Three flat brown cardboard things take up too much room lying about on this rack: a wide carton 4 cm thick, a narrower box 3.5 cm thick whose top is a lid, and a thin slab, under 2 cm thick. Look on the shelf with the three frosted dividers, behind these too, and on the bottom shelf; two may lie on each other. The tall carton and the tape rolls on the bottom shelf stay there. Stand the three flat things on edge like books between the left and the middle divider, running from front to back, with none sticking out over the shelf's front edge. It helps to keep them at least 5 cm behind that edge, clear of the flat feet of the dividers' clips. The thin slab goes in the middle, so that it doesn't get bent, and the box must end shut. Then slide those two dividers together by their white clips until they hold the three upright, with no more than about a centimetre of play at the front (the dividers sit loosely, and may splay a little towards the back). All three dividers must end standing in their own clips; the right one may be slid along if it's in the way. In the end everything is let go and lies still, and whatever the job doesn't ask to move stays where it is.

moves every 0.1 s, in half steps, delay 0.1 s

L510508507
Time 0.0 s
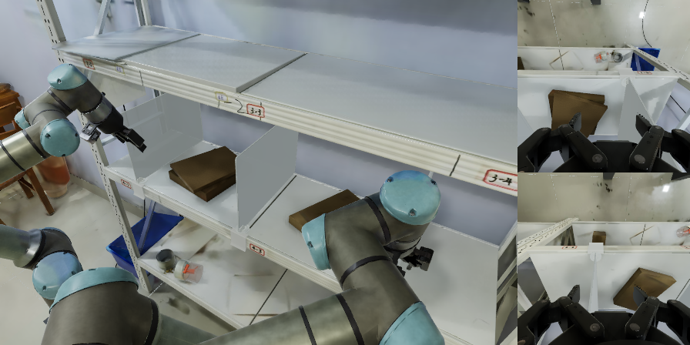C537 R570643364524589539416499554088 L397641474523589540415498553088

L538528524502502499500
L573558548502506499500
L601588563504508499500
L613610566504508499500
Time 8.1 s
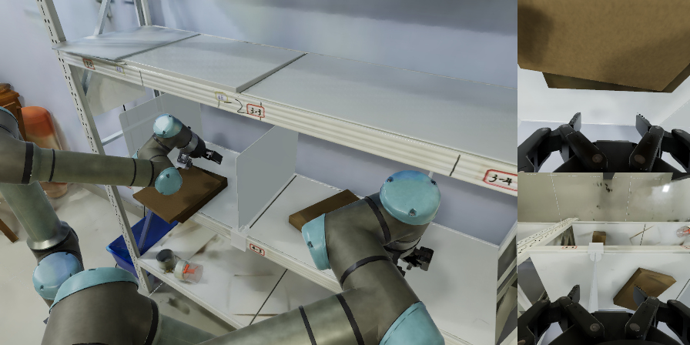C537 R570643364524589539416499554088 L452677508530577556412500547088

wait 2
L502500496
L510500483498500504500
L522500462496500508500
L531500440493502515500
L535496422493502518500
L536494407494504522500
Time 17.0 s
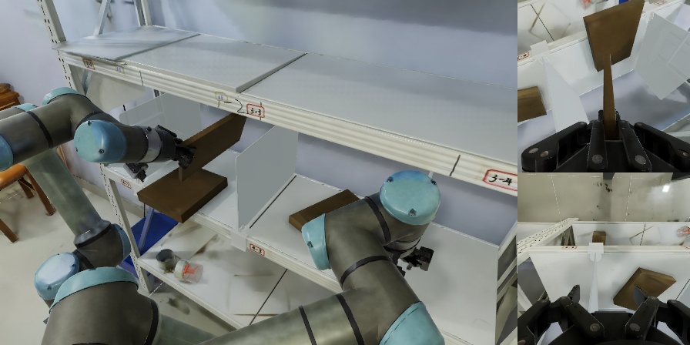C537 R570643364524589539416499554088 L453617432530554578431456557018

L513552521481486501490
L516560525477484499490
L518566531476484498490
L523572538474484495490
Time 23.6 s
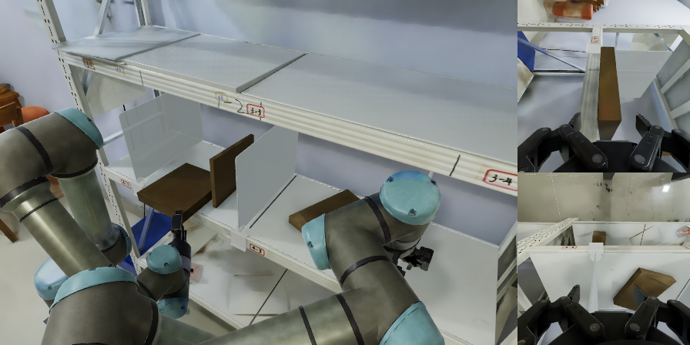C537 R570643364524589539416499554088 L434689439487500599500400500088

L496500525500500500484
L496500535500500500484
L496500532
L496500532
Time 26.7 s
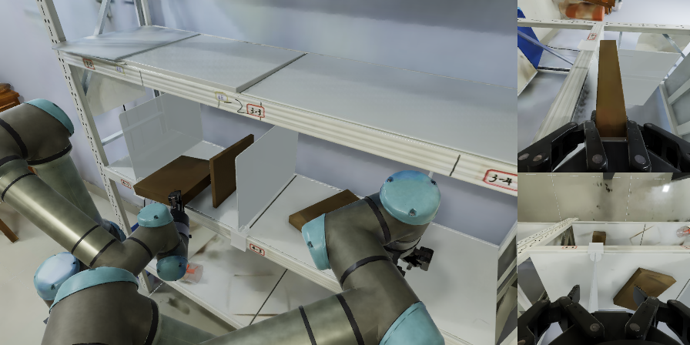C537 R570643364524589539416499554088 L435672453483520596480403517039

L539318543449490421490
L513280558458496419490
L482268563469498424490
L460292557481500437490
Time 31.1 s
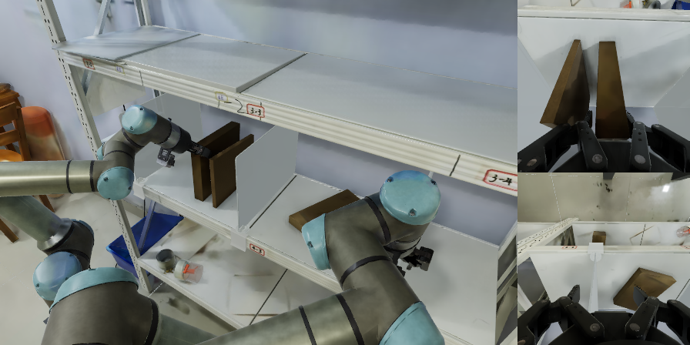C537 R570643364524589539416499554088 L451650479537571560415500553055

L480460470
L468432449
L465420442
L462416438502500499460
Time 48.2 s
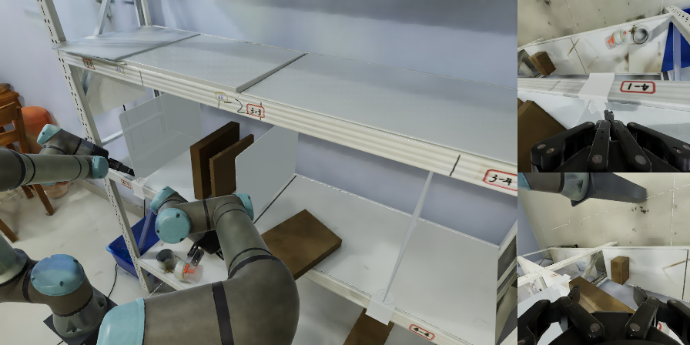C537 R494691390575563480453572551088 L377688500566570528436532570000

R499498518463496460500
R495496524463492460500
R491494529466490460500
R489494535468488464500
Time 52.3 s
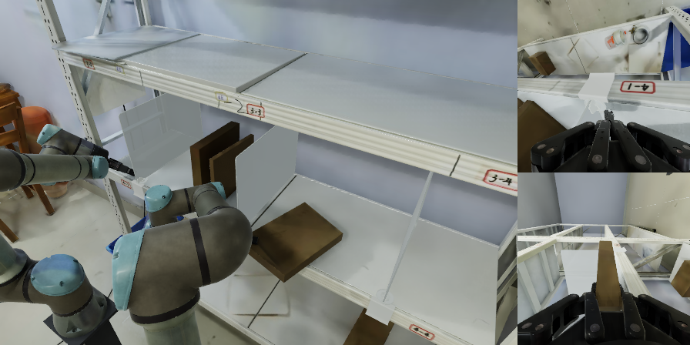C537 R497679402598500480500600500033 L377688500566570528436532570000

hold
R495498496504500502490
R482486486512500506490
R462470468525500514490
R443456453537498523490
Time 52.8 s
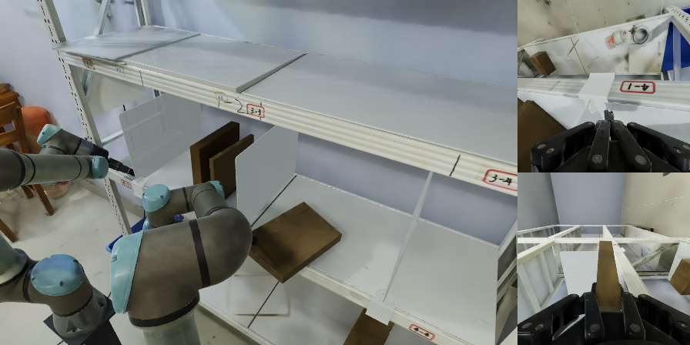C537 R494677400598505481497600507033 L377688500566570528436532570000

R426448440548498532490
R413444432554496543490
R404440427558492552490
R397438427558486559490
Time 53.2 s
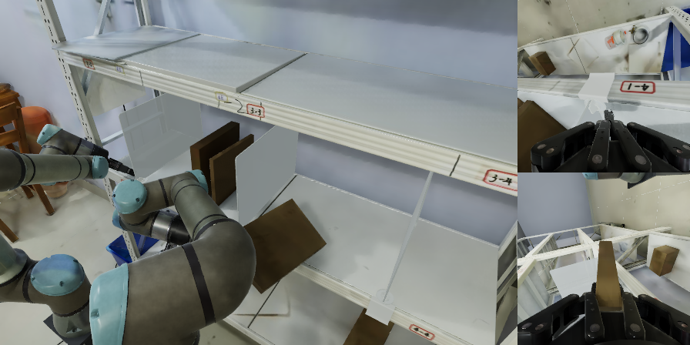C537 R479667388593534489472588538033 L377688500566570528436532570000

R393432425557482565490
R391428429552480568490
R395422428546476570490
R400420432542474568490
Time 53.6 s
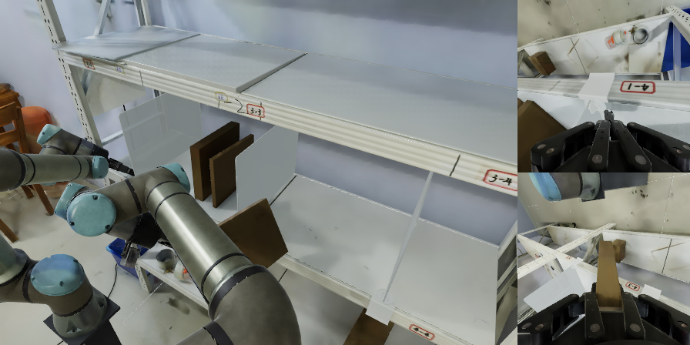C537 R460654375571569517436552557033 L377688500566570528436532570000

R414420434538472562490
R429426443531474552490
R448440453521478539490
R469462471512486523490
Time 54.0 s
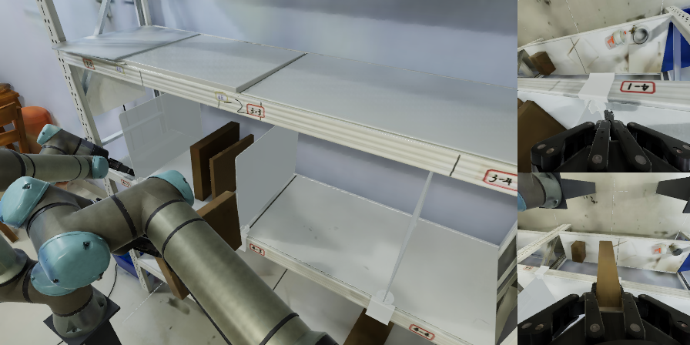C537 R446640365539582542415514551033 L377688500566570528436532570000

R487484485505494511490
R496498498
hold
hold
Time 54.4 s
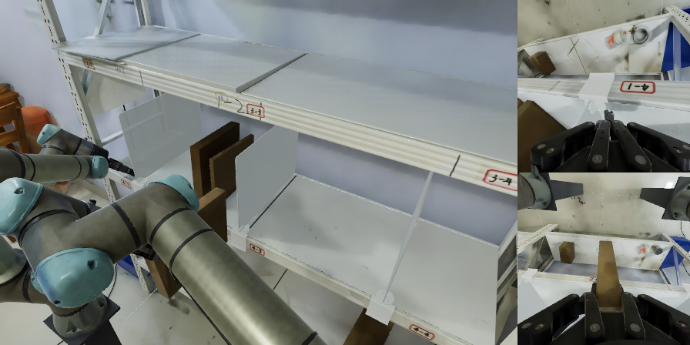C537 R444638363534583545414509549033 L377688500566570528436532570000

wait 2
R498502511
R493508545
R487516594500502503490
R488522643502504506490
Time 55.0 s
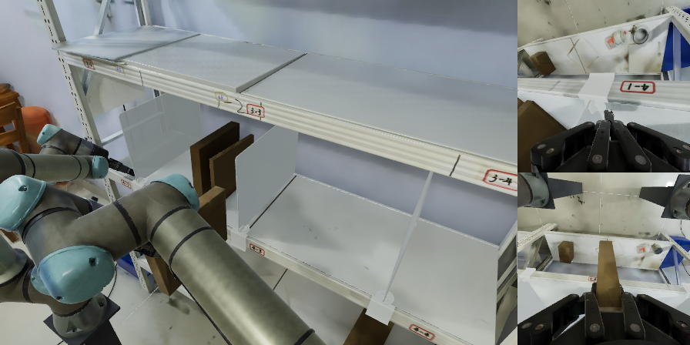C537 R443640370534583545414509550033 L377688500566570528436532570000

R499528682505504506490
R521534711506502505490
R548540731508502504490
R574542733510502503490
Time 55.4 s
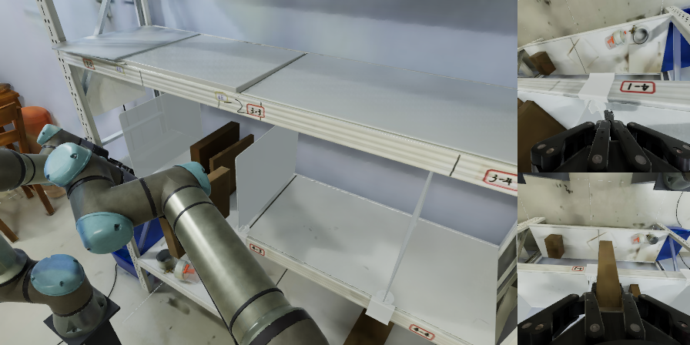C537 R446646406531582547414503551033 L377688500566570528436532570000

R599544723513502501490
R611540699513502498490
R613536665512502496490
R595528623509502496490
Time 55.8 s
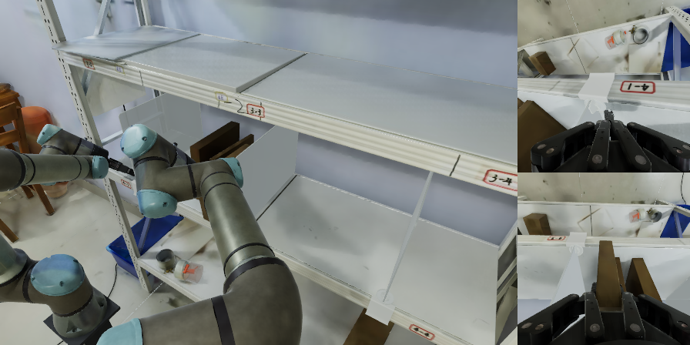C537 R465653443533578553415500553033 L377688500566570528436532570000

R566518576
R529508533
R507502510
hold
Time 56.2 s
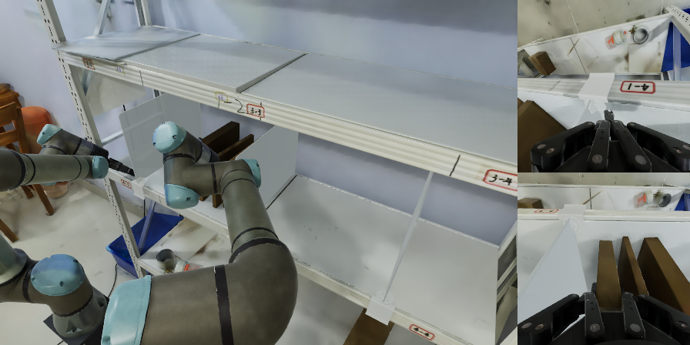C537 R473656452534577554415500553033 L377688500566570528436532570000

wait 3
R500510500
R500522500
R500526500
R500520500
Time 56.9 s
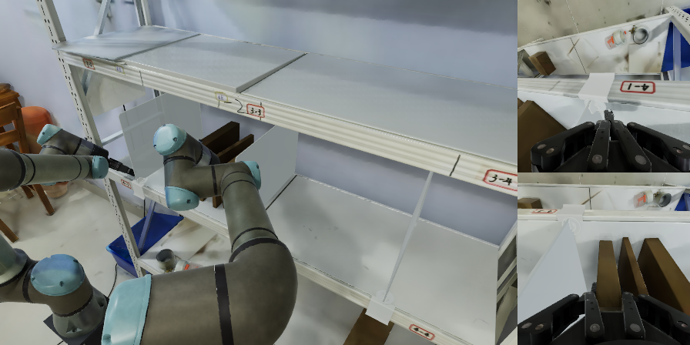C537 R473658452534577555415499553033 L377688500566570528436532570000

R500514500
R499512498
R500510500
R499506498499500498515
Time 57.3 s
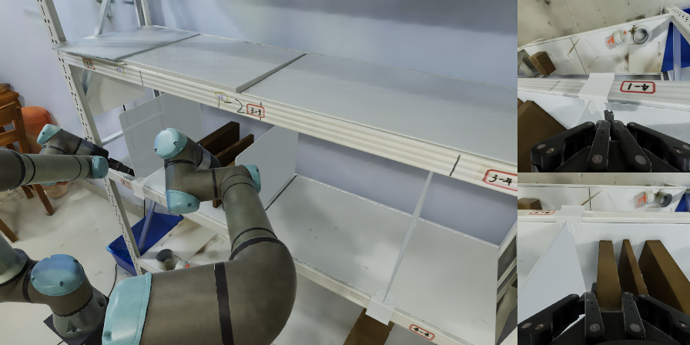C537 R473660453534577555415500553033 L377688500566570528436532570000

R500504497499500498515
R500500497500500500515
R500500497500500500509
R490480483
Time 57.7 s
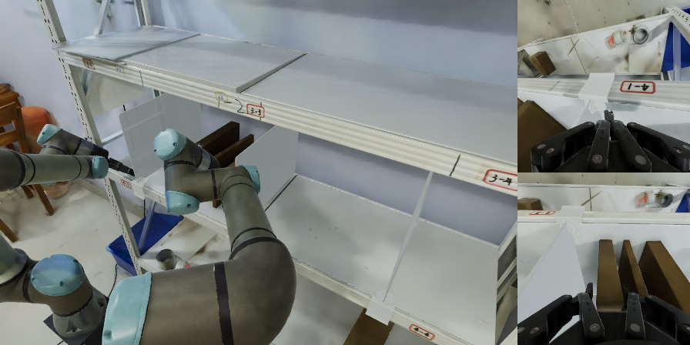C537 R473660452534577555415500553048 L377688500566570528436532570000

R482460469
R469430451
R466418443
R463414440500500500460
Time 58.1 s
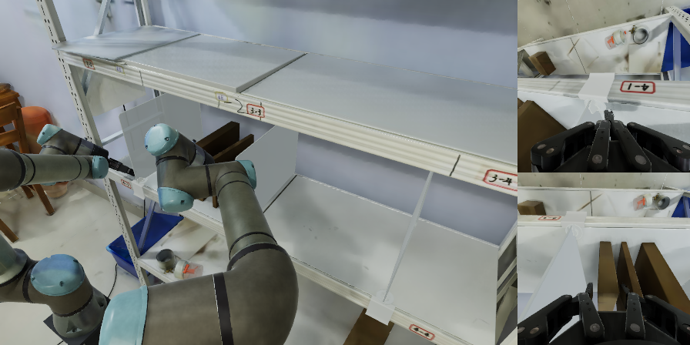C537 R468650445534577554415500553048 L377688500566570528436532570000

R466420443500500500460
R478450464500500500460
R491478484500500500471
R500500497500500500488
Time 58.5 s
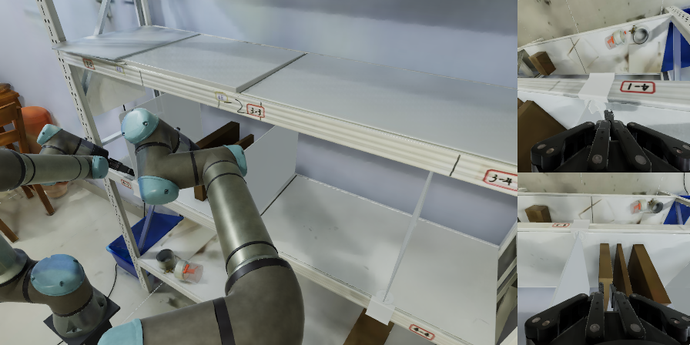C537 R464640438534577555415500553006 L377688500566570528436532570000

R502500499500500500495
hold
hold
R506504491
R515518474
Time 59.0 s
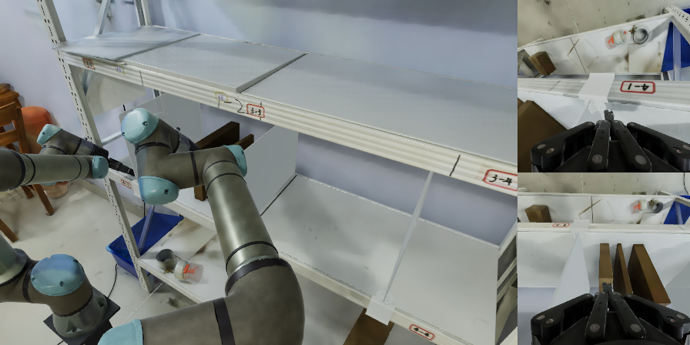C537 R464641438534577555415500553000 L377688500566570528436532570000

R532536449497498500500
R548554423496496498500
R559570402495494496500
R562586385496494495500
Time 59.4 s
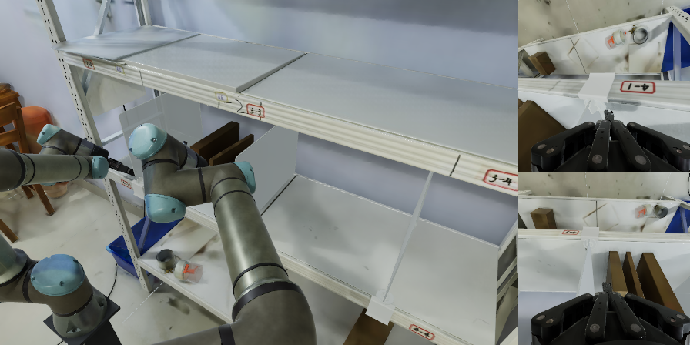C537 R472649426534577554414502551000 L377688500566570528436532570000

R562596378496494495500
R558602376495494496500
R551600383495494496500
R543592396495496496500
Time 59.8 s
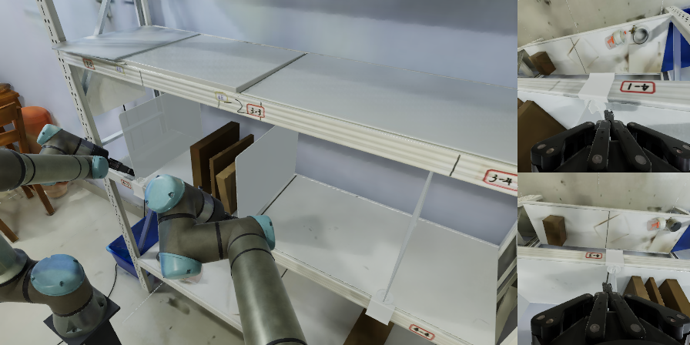C537 R482667404534578553412506548000 L377688500566570528436532570000

R532574419
R519548449
R508522477
R502506496
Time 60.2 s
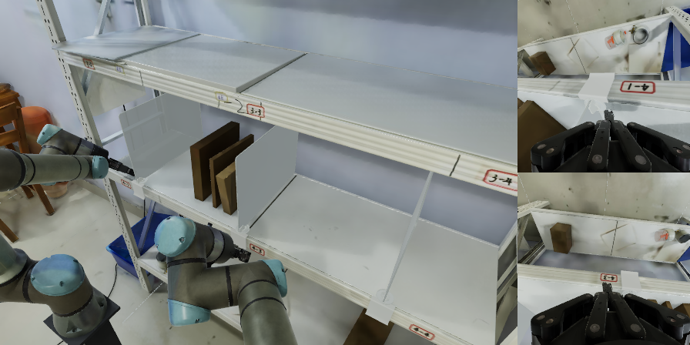C537 R487677392534578552412508547000 L377688500566570528436532570000

R500500500
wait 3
R499506508500498503500
R498520531502496509500
R497536564504492519500
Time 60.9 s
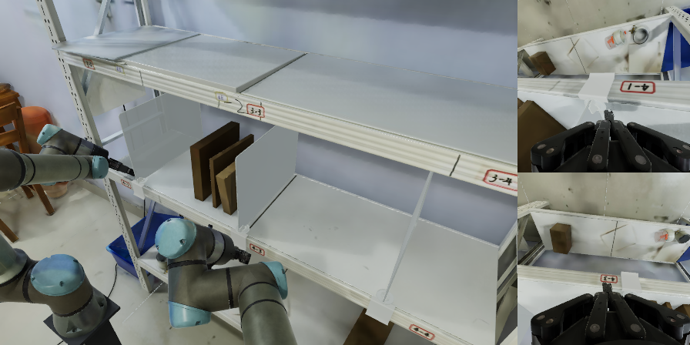C537 R486678394532579553411506546000 L377688500566570528436532570000

R500548592508490528500
R509546610513486535500
R518540616518484534500
R528528609522482531500
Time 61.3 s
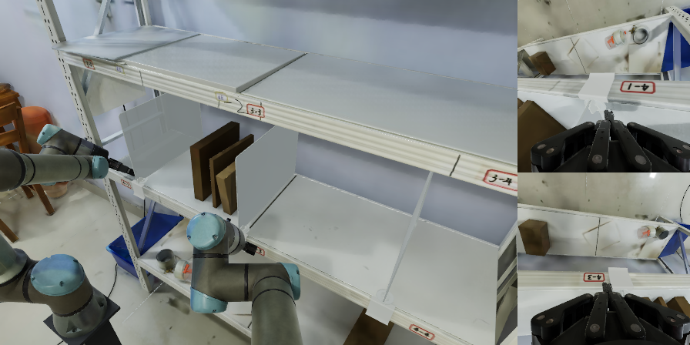C537 R487686413512579560409485538000 L377688500566570528436532570000

R531516594524482522500
R532508571522486516500
R522502543514490509500
R511502519506496505500
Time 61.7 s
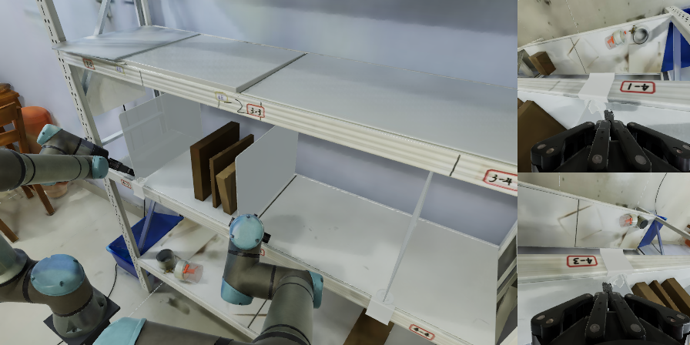C537 R493688427497570571409469527000 L377688500566570528436532570000

R504500505
hold
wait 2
R492508506 L506508495
R484514509 L513514491
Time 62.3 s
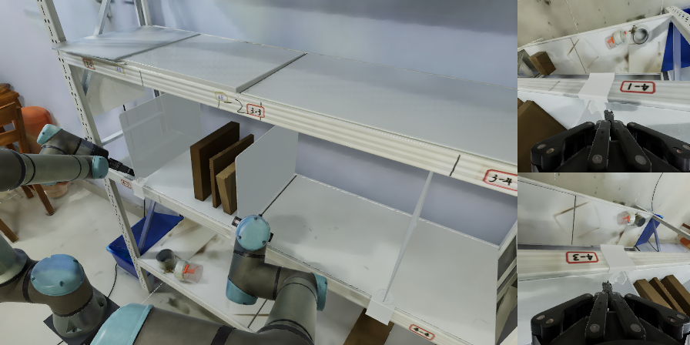C537 R493688427496570571409469526000 L377688500566570528436532570000

R476520515 L518520487
R481510511 L522512486
R487504509 L525506484
R490498507 L529500482
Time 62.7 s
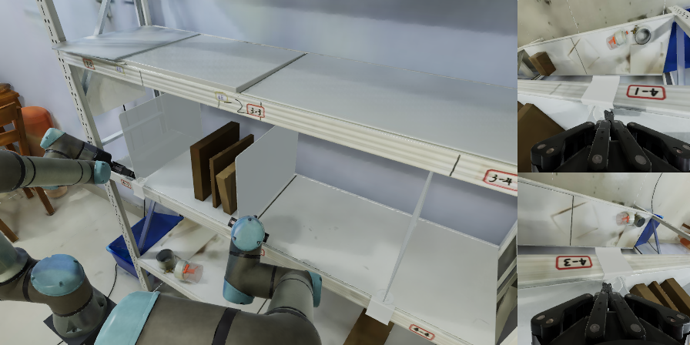C537 R490691429496570571409469526000 L380691498566570528436532570000

R490500507 L529500482
R489500505 L529500482
R489500505 L529500482
R490498507 L527500483
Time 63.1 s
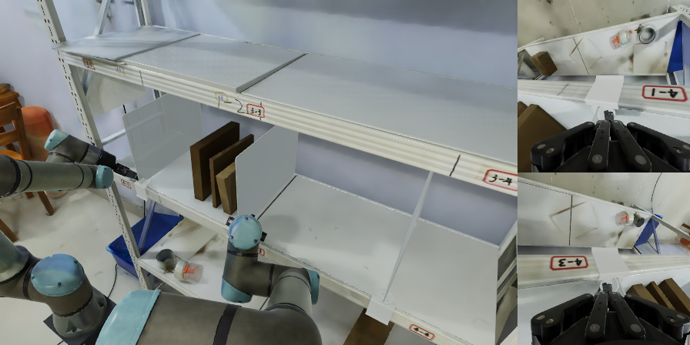C537 R488691430496570571409469526000 L386691494566570528436532570000

R490498507 L529500482
R490498507 L529500482
R488500507 L529500482
R488500507 L529500482
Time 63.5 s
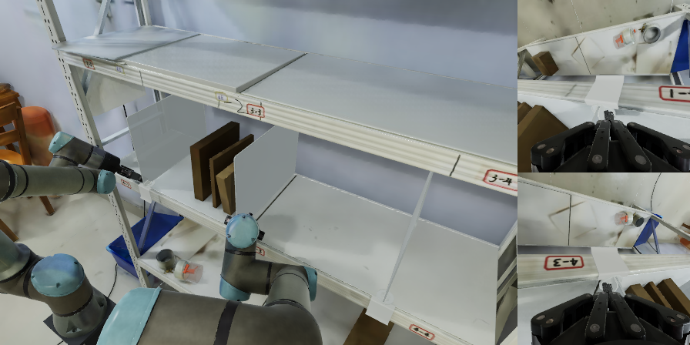C537 R486691431496570571409469526000 L391691491566570528436532570000

R490500507 L529500482
R490498507 L529500482
R490498507 L527500483
R488498507 L527500483
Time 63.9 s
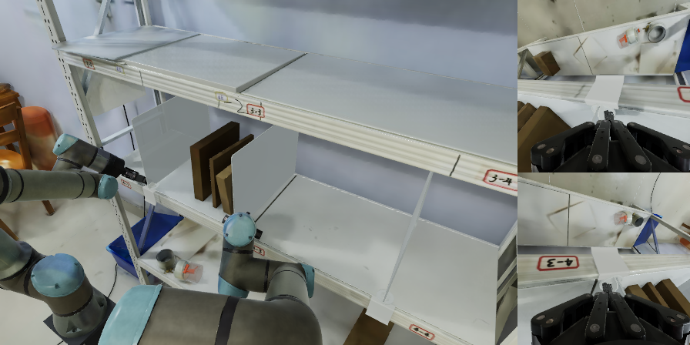C537 R485691432496570571409469526000 L396691488566570528436532570000

R489500505 L529500482
R488500507 L529500482
R490500507 L529500482
R489498508 L529502482
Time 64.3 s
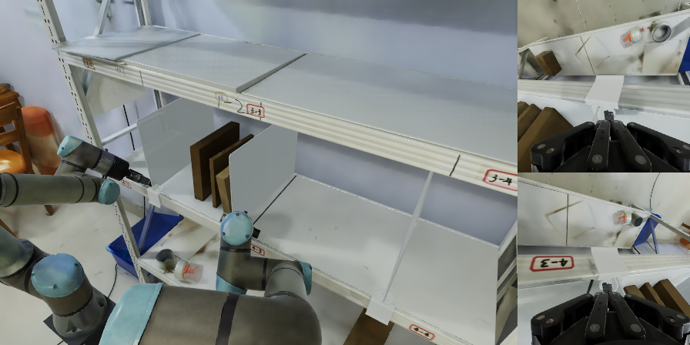C537 R483691433496570571409469526000 L401691485565570528436532570000

R490498507 L529502482
R489498505 L527500483
R489500505 L527500483
R488500507 L529500482
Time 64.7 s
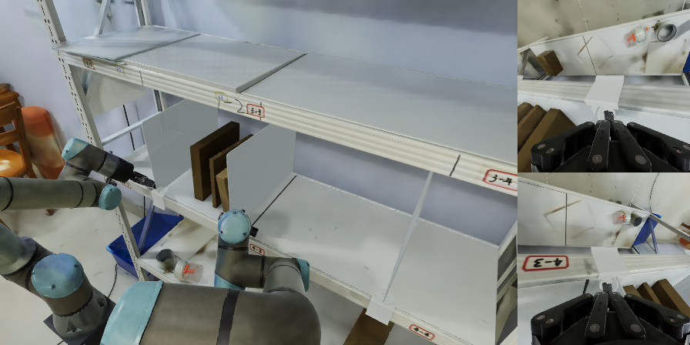C537 R482691434496570571409469526000 L405691482565570528436531570000

R488500507 L529500482
R489500505 L529500482
R489498505 L529500482
R489498508 L529500482
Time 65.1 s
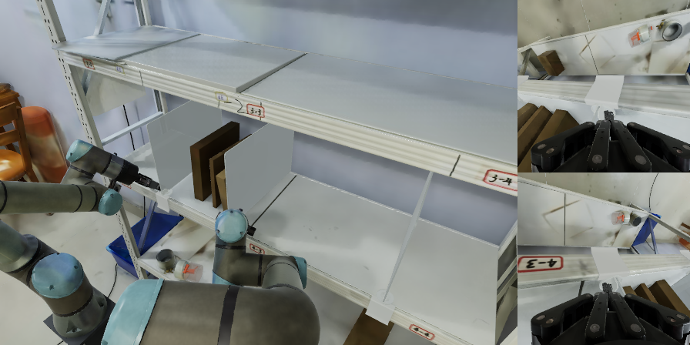C537 R480691435496570571409469526000 L411691479566570528436531570000

R489498508 L527500483
R490500507 L527500483
R489500505 L527500483
R489500505 L527500480
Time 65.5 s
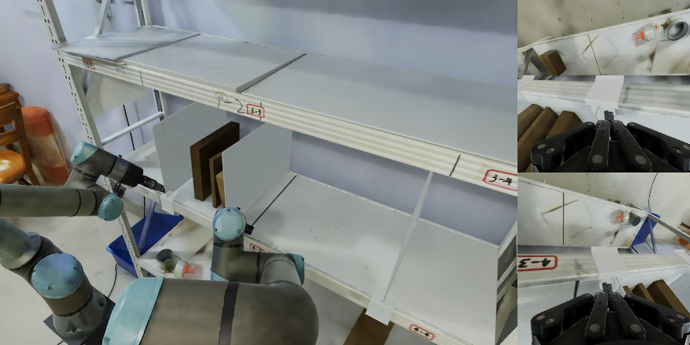C537 R478691437496570571409469526000 L416691476565570528436531570000

R488500507 L527500480
R488500507 L529500482
R488500507 L529500482
R489500505 L527500483
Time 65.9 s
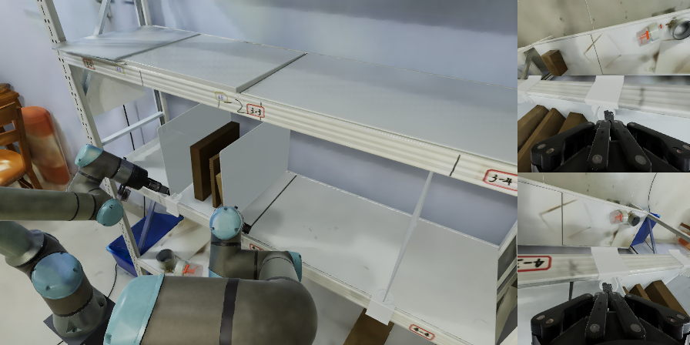C537 R476691438496570571409469526000 L421691472565570528436531570000

R490498507 L527500483
R490498507 L527500483
R488498507 L529500482
R489500505 L527500480
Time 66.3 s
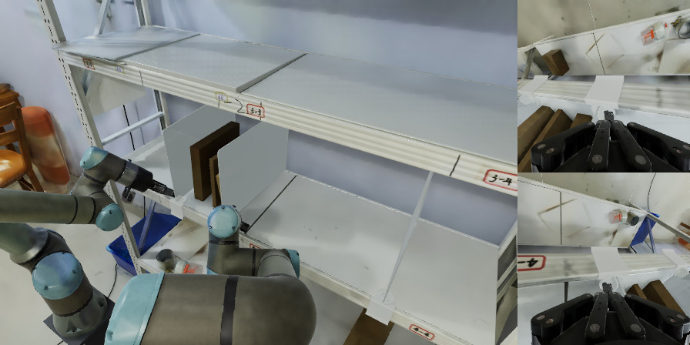C537 R475691439496570571409469526000 L426691469565570528436531570000

R488500507 L529502482
R489500505 L529502482
R489500505 L527500483
R489500505 L527500483
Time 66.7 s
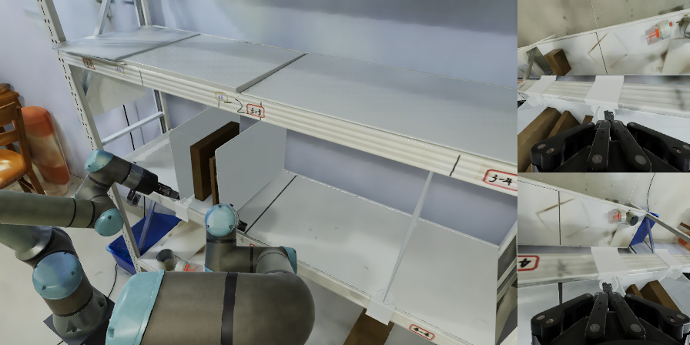C537 R473691440496570571409469526000 L430691466566570528436531570000

R488502507 L529500482
R488500507 L529502482
R489500505 L527500480
R489498505 L526500481
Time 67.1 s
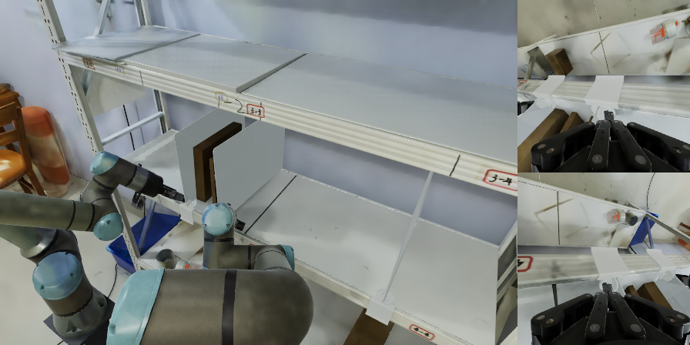C537 R472691441496570571409469526000 L435691463565570528436531570000

R489500505 L529500482
R488500507 L527502483
R488500507 L522502486
R486500508 L516500488
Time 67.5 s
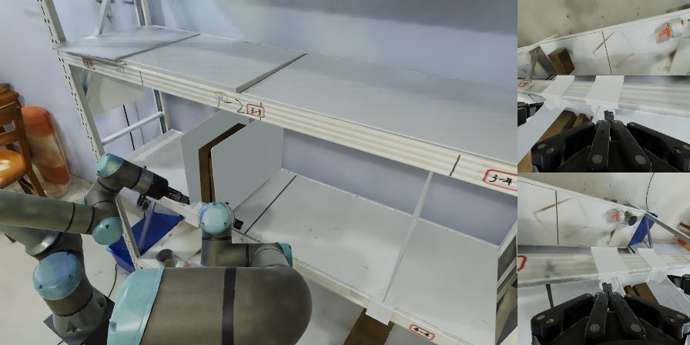C537 R470691442496570571409469526000 L441691460566570528436531570000

R488500507 L511500492
R488500507 L510502493
R491500504 L506502495
R494500505 L505500496
